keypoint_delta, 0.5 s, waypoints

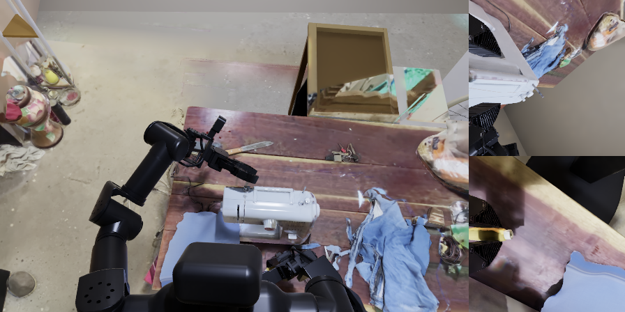R 140 1259 195, -24 97 10, -46 -20 87, 15. L 69 1023 447, 90 29 -33, 1 -77 -64, 60. Camera 1315, 0 89 45, 100 0 0

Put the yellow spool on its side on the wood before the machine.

R474513499508499517520505491 L516503503492497491496496479
